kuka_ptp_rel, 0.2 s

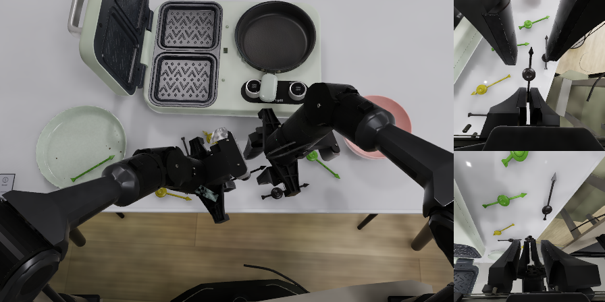R joints 31 102 -65 32 54 86, 253 -28 83, -14 45 -88, -96 -29 0, 35. L joints -40 98 -46 -42 24 69, 235 30 48, 14 -44 -89, -96 -29 0, 2. Camera 2 -4 857, 34 4 -94, 0 -100 -4

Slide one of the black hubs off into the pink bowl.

R: PTP_REL {A1 0.00, A2 0.05, A3 -0.04, A4 0.00, A5 0.00, A6 -0.01}
R: GRIP(36.5)
L: PTP_REL {A1 -0.40, A2 0.09, A3 -0.06, A4 1.23, A5 -0.37, A6 -1.75}
L: GRIP(0.0)
